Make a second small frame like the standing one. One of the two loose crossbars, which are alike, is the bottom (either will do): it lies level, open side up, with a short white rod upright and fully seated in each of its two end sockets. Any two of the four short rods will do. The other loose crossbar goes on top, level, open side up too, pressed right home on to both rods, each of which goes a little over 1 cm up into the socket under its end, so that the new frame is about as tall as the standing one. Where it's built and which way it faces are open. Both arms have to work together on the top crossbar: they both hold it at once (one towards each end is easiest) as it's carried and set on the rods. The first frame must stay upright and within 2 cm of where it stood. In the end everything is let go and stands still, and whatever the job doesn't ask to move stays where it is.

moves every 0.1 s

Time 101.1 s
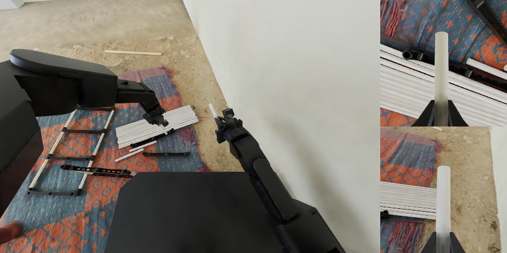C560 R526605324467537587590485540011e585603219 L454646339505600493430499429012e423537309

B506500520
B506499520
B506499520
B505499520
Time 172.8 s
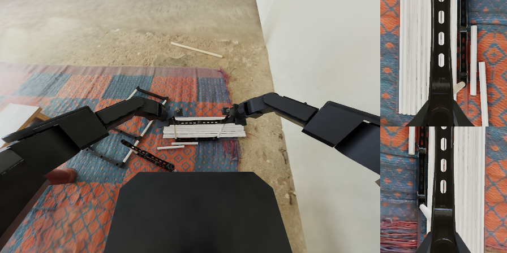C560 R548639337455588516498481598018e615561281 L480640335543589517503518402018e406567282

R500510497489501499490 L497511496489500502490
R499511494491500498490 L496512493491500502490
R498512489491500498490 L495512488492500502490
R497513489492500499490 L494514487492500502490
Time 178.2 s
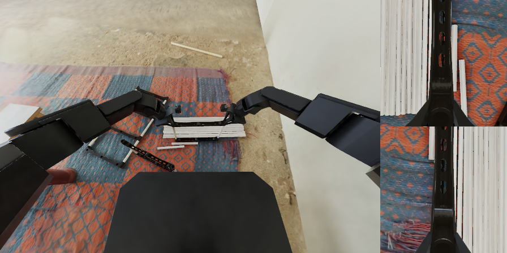C560 R547639334455589500497499600018e611560286 L479640332543590502503501400018e408565285

R499499496499500500490 L499503491
R501497498 L499501494
R501493499 L499498496
R501489500 L499495498500502500490
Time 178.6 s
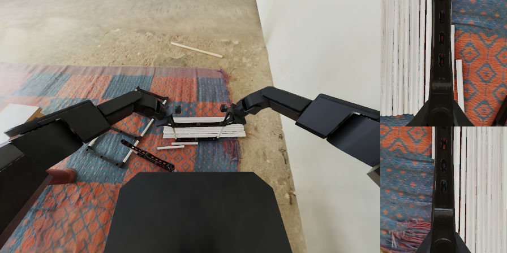C560 R547638333456590498498501600018e612560285 L479639331543590501503499400018e407565284

R501488500507500500490 L499491499502501500490
R500488500514500500490 L499486500504501500490
R499490497517499500490 L497487498510501501490
R499491496517499500490 L497489497517500500490
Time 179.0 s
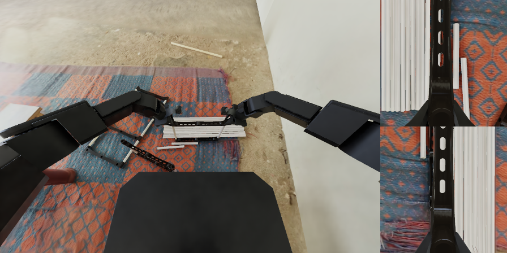C560 R547636333457589515499483599018e617560280 L479637332541591509502509400019e405565282

R500492494516498501490 L499492491519501499490
R500493493515498502490 L500492487518501498490
R501493494516499501490 L501490489518502498490
R501492496516499502490 L501489491519502498490
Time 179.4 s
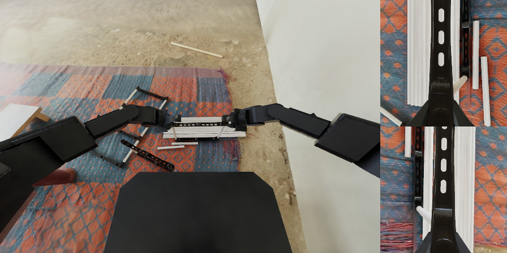C560 R546635331456583533498462592018e622562272 L478636330540585533502535406018e399568274

R502496495513499502490 L501493491516501498490
R503500497510500501490 L502498490512501497490
R503501498510500500490 L501500492510501498490
R503500500507500500490 L500498493507501499490
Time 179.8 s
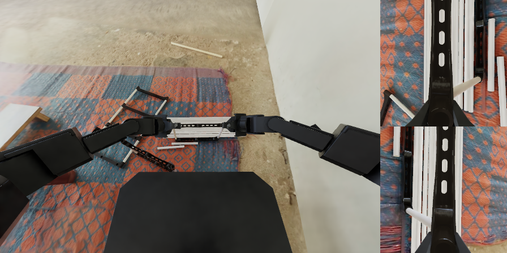C560 R546636329455577544498449586018e624564267 L478637328541578547502551414018e397571268

R503499500503500500490 L501497494503501498490
R503497504 L500495498
R504496505 L500494498
R504496505 L500495498
R504496505 L500495498
R504496505 L500495498
R504496505 L500495498
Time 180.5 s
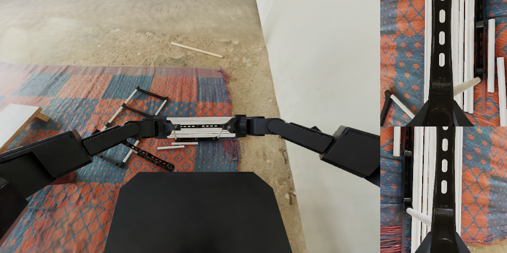C560 R546637328454577545497448586018e624564267 L478637327541577548502552414018e397571267

R503497503 L500495498e496495501
R503498503 L500496498e497496502
R502499503 L500497500
R501498503 L500497502
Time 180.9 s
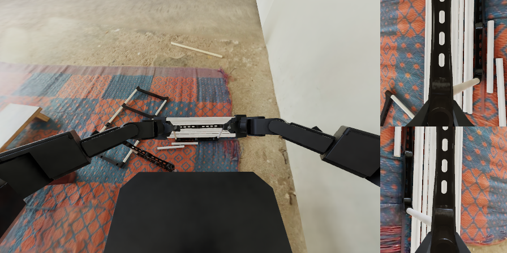C560 R546636328454577545497448585018e625564266 L478637326542577549503552415018e396571267

R501498503 L500497502
R501498503 L500497502
R501498503 L500497502
R501498503 L500497502
R501498503 L500497502
R502498503 L500498501
R502498503 L500498501
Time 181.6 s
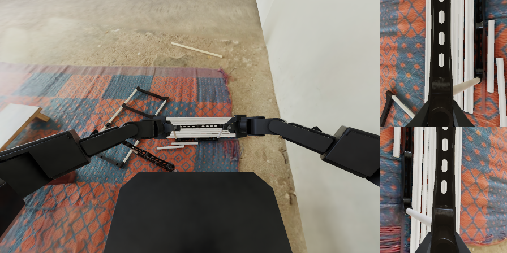C560 R546636328454576545497448585018e625564266 L478637326542577548502552415018e396570267

R502499503
R501499503
R501498503 B496500500
R501498503 B492500500
R501498503 B487500500
R501499503 B484500500
R501499502 B483500500
R501499502 B482500500
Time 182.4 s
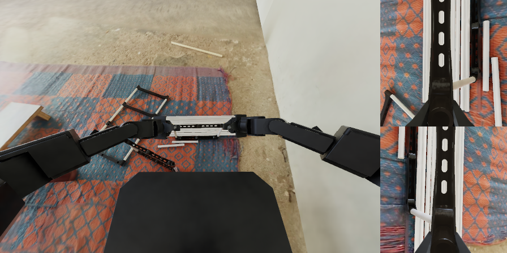C561 R545635328454576545497448585018e624564266 L477636326542577548502552415018e395570267

R501499502 B487500500
R501499502 B491499500
R501499502 B495499500
R501499502
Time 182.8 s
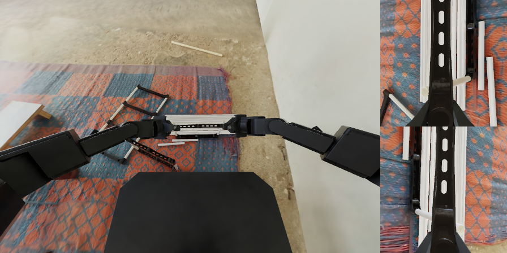C560 R544634324454576545497448585018e623562262 L476634323542577548502552415018e394568264

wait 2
R502501506500501500490 L502501506
R503501510 L503501510500501501490
R503502509 L504501510
R503506508 L502507509
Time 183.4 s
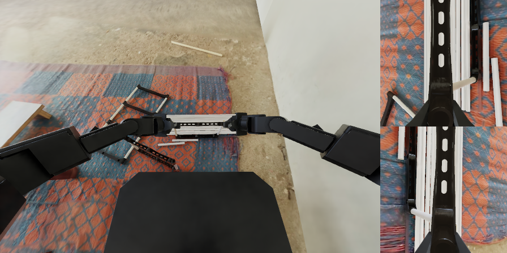C560 R545633326453576546498447585018e623562263 L477633325543576548501553415018e394567265

R501511504499502500490 L502512505
R501512503 L501513505
R500513502 L501513504
R500513502 L500515502
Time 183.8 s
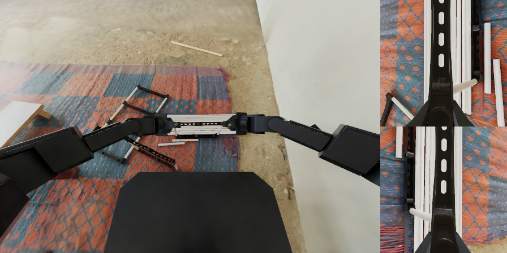C560 R545635328454575546499447585018e622562263 L477635327543576548501553415018e395568266

R500514501 L500516500
R500512500 L500514499
R500509499 L500512498
R500507499 L501510498
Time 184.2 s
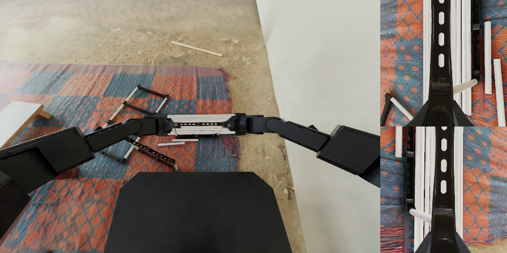C560 R545636328453575547499447585018e621563264 L477636327543576548501553415018e396568266

R500507499 L501510498
R500507499 L501510498
R500507499 L501510498
R500506499 L501510498
R500504500 L501507499
R499502500 L500505498
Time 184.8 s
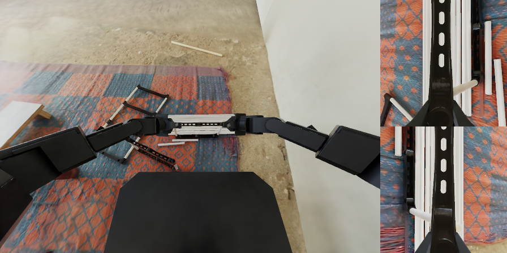C560 R546637328454576547500447585018e621564264 L477637328543576548501553415018e397569267

R499502500 L499505498
L500504498
L500504498
L500505498
L500505498
L500505498
L500504498
L500504498
L500504498
L500505498
L500505498
L500505498
L499505497
L499504498
L499504497
L499504497
L499504497
L500504497
L500504497
L500504497
L499504497
L499504498
L500504498
L499503499
L500503498
L499503498
L500503498
L499503498
L500503498
L499503498
L500503498
L500503498
R499499500 L499504498500500499490
R499499500500500499490 L499504498
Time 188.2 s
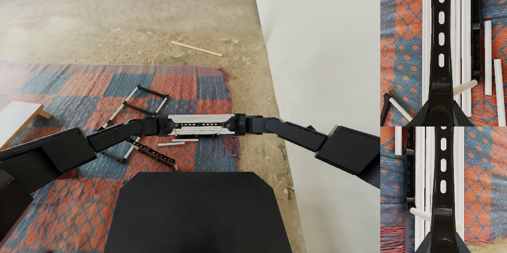C560 R546638328455576547500447585018e621564264 L477638327543576548501553415018e397569267

L499504498
L500502499
hold
L500502499
L500502499
L499502499
L499502499
hold
L500502499
L500502499
hold
L499502499
hold
R500500500 L500500500
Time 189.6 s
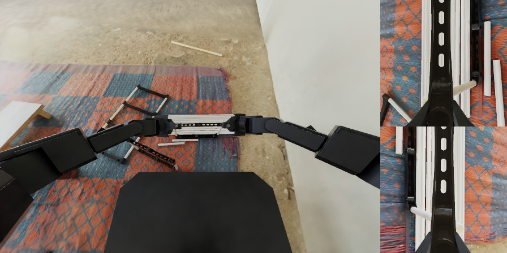C560 R546638328455576547499448585018e621564264 L477638327543576548502553415018e397570267

R500499500 L500499500
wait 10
B503499500
B508500500
B512500500
B516501500
B518501500
B515502500
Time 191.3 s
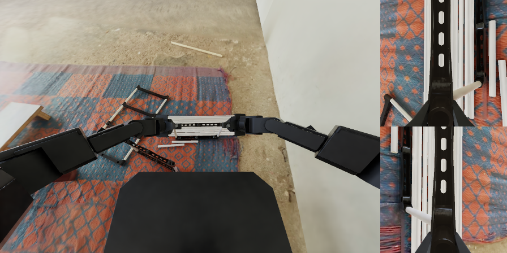C561 R546639333455576547499448585018e621566268 L478640332543576548502553415018e398571270

B510502500
B506501500
hold
hold
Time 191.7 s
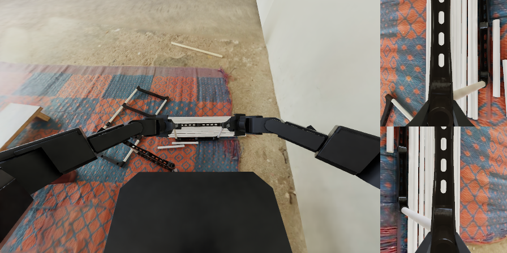C560 R547640332455576547499448585018e623566268 L479640331543576548502553415018e399572270

hold
hold
L500499500
R501500500500500501490 L500498500500500501490
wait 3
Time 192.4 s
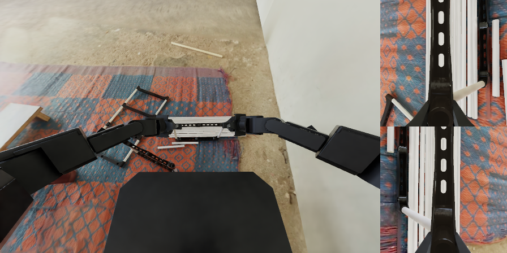C560 R548639332455576546499448585018e623566268 L480640331543576548501553415018e399572270

hold
R499502500 L499501501
R499504501 L499503503
R499505502 L499504503
R499506503 L499506503
R498507503498500499490 L499507504497500500490
R499508503496500499490 L500508504495500500490
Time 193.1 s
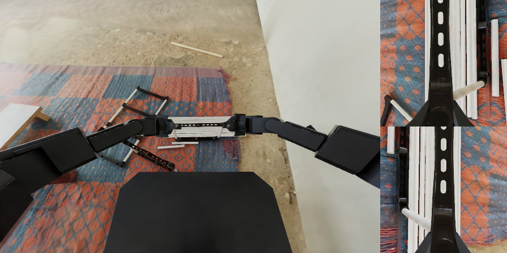C560 R547640332454577545499449586018e622565269 L479640331543577547501551414018e399571271

R500507504492500499490 L499508504491499500490
R500507503488500499490 L500508503488499501490
R501508503488501499490 L499508503488499501490
R500509502488501499490 L498508504488499501490
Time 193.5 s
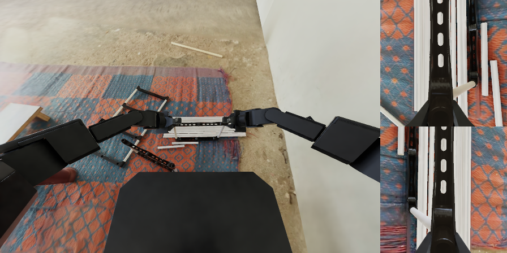C560 R548640333454582533498462592018e620564273 L480640332544583534501538407018e401569275

R500510500487501499490 L498509502488499501490
R501510500487500499490 L498510502488499501490
R501511499487500499490 L498511501487499501490
R500512498487500498490 L498512499487499502490
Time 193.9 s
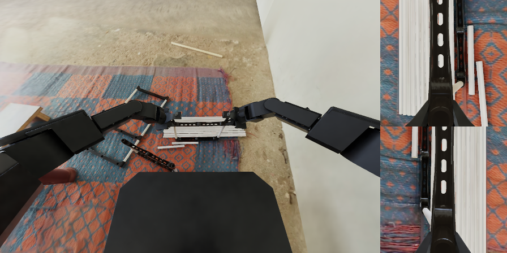C560 R548640334453586519498478597018e617562278 L480640332545587520500522402018e404567280

R500513497487500498490 L497514499487498502490
R500513496487500498490 L497515497487498502490
R500514495486500498490 L498517497486498502490
R500515495486500498490 L498519496486499502490
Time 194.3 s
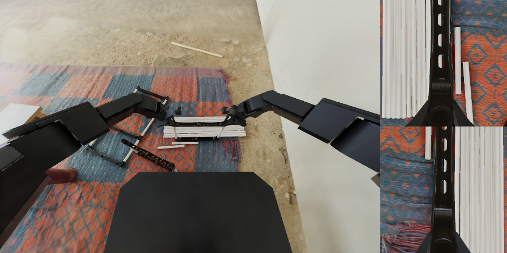C560 R548640334453588504498494600018e613561283 L480640333546589506501506400018e407565284

R500515495491500498490 L497519496491499502490
R499513496496500498490 L497518494496499503490
R499512492498499498490 L497518490497499503490
R499511492498499498490 L498518489497499503490
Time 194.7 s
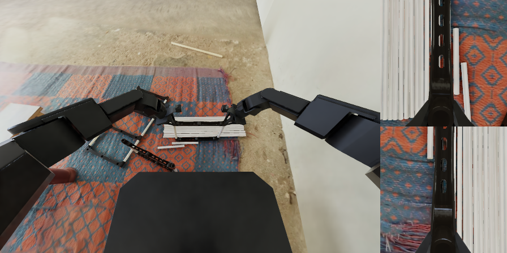C560 R548641335454589501499498600018e611560285 L480640334546589503501503400018e409565286

R498511492 L498518489497500503490
R498511492 L498518489497500502490
R498510492 L497518489497500502490
R498510492 L497518489497500503490
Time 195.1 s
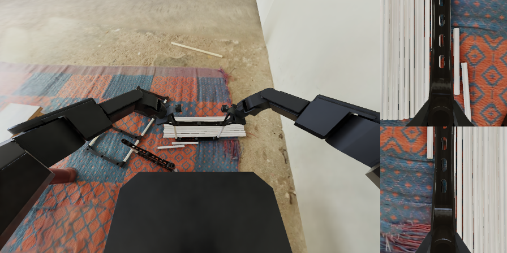C560 R548641335454589502499498600018e611560286 L480640334546589503501503400018e409565286

R498510492 L497518489496500503490
R498510492 L498518488496500502490
R499510492 L497518489497499502490
R498510492 L497518490497499503490
R498510492 L498518489497500503490
R498510492 L498518488497500502490
R498510492 L497518489497500502490
R500500500500500500490 L500500500500500500490 B500500500
L500500500
hold
R500502498 L499503499
R499500498 L498503497499500501490
R498498498 L497503496498499502490
R498496498499499500490 L496502495497499502490
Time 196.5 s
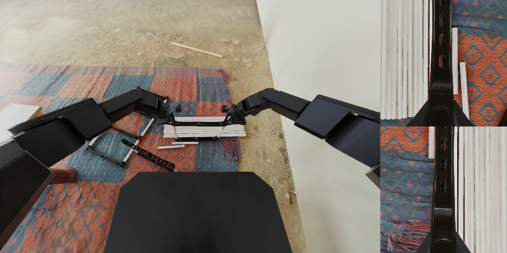C560 R548641334454589500499499600018e611560286 L480639333545589502502501400018e409565286

R499496499 L496501495497500502490
R500494501499500499490 L496499497
R499492502 L496497499
R500491504 L496495501
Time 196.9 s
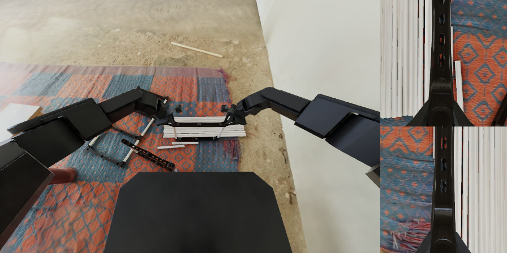C560 R548640333455589498498502600018e611560286 L479639332544590499502498400018e408564286

R500490504 L496493501
R501488504 L497493500506499502490
R502487504503500500490 L497493499511499502490
R501490500510500500490 L498494494514500501490
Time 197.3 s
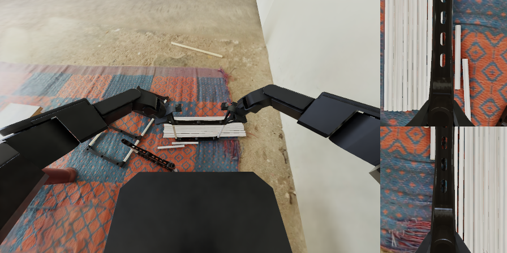C560 R547636335456590502498497600018e613559285 L479635334542590509503509400019e405564283

R501494495516499500490 L498498489515501500490
R502496490519499500490 L499500485516501500490
R499496487518499500490 L499500484515501500490
R498495488519498501490 L499500485515501499490
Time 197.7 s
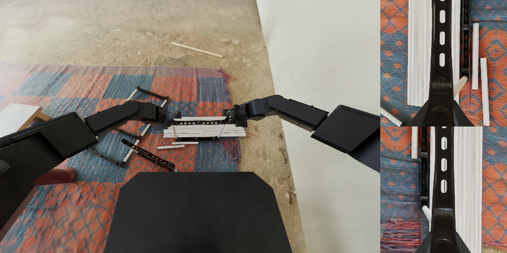C560 R547634333456586525498471596018e620560276 L479635331541586531503533406018e400567276

R498494491520498502490 L499498488516501499490
R500498490515499502490 L499503487512501499490
R499503490510499501490 L499506488508500499490
R500504494510499501490 L499508491507500499490
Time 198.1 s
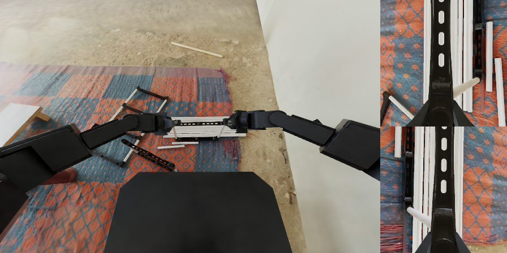C560 R547634331454578542498451587018e624562269 L479635329542579546502549413018e397569270

R500504495508499501490 L498507493506500499490
R502505494 L498506493
R502502497 L498505495
L498503497
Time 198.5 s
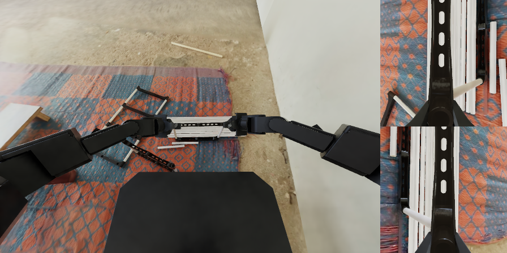C560 R547635330454576546498448585018e625564267 L479636328542576549502553415018e396570268

L498503497
R502500500 L498503497
R502501500 L498503497
R502501499 L497503497
R502501499 L497503497
R502501499 L497503498
R502501500 L497503498
R502501500 L497503498
L497503499
L497503498
L497502498 B496500500
L497502498 B492500500
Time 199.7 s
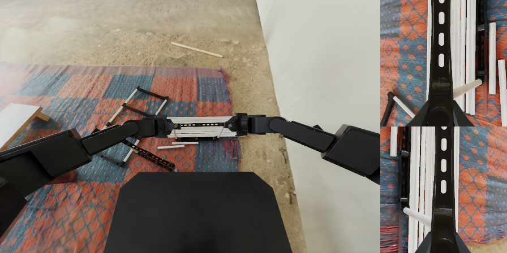C560 R547635330454576546498447585018e625563266 L479636328543576549503553415018e396571267

L497503499 B487500500
L497503499 B484500500
L497502499 B483500500
L498502498 B482499500
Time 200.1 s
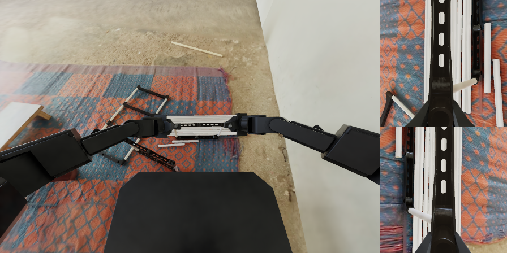C561 R546635329454576546498447585018e624563266 L478635327543576549503553415018e395570267

L498502499 B487499500
L497503499 B491499500
L497503499 B495499500
L498502499
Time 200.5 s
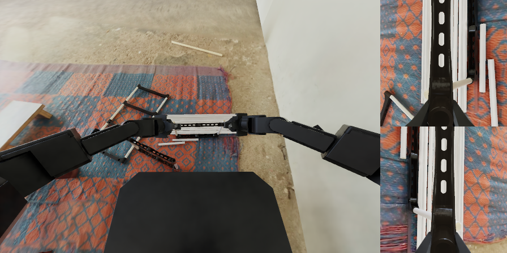C560 R545633326454576546498447585018e623562263 L477634324543576549502553415018e394569264

L498502499
L498502499
R500502504 L498503503
R500503507500501499490 L498505507
R500502507 L499504507
R499506506 L498507507
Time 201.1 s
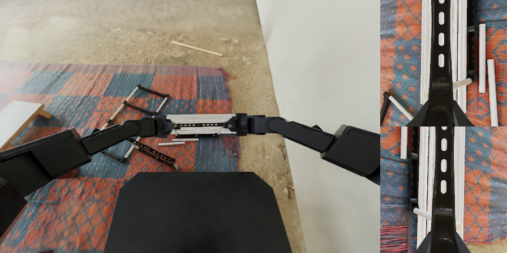C560 R545634326454576546498447585018e622562263 L477634324544576548502552415018e394569264

R500508506 L500509507
R500509506 L500510507
R501509504 L500511506
R500510504 L500512505
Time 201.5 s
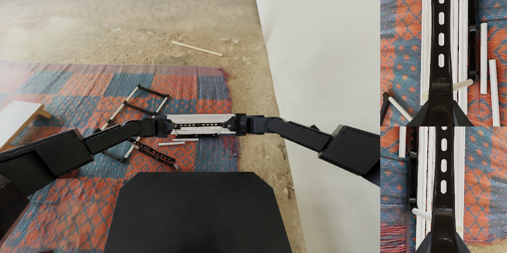C560 R545635327454576546498447585018e622563263 L477636325544576548503553415018e395569265

R500510503 L500512505
R500507503 L499509504
R499505502 L499507503
R499504502 L499506502
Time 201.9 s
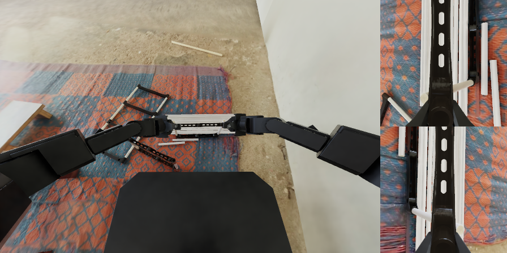C560 R545636328454576546498447585018e621563264 L477637326544576548503553415018e396570265

R499504502 L499506503
R499504502 L499506502
R499504502 L499506502
R500503502 L500505502
R500502501 L500505502
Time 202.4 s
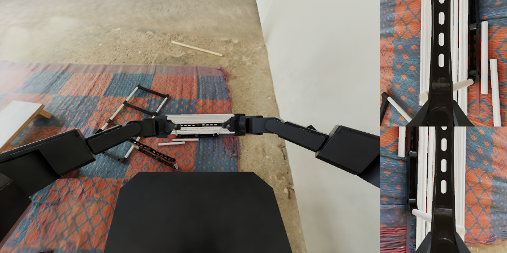C560 R545637328454576546498447585018e621563264 L477638326544576548503553415018e396570265

R500502501 L500504502
L501504502
L501504502
L501504502
L501504502
L501504502
L501503502
L500502502
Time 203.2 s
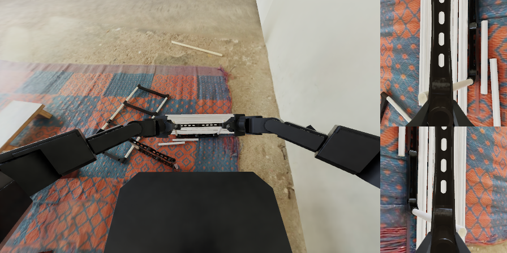C560 R545638328455576546498447585018e620564264 L477639326543576548503553415018e396570265

hold
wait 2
R500497499e501497499 L500498500e500497500
R500497500e501497499 Le500497500
R500497500e501498499 Le500497500
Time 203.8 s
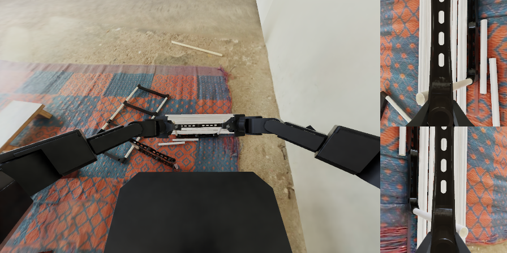C560 R545638328455577546498448585018e620564264 L477639326543576548503552415018e397570265

R500497500e501498499 L500497501e500497500
R500497500e501498499 L500497501e500497500
R500497500e501498499 L500497501e500498500
R500497500 L500497501
R500497500 L500497501
R500497500 L500497501
R500497500 L500497501
R501498501 L500497501
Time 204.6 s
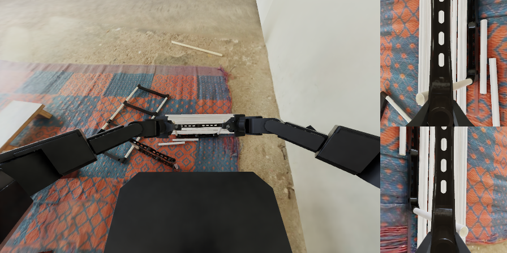C560 R545638327455577546498448585018e621563264 L477639326543576548502552415018e397570265

R501498501 L499497501
R501499501 L499497501
L499498501
L499498501
L499498501
L499498501
L499498501
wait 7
L500500500
L500498500
hold
hold
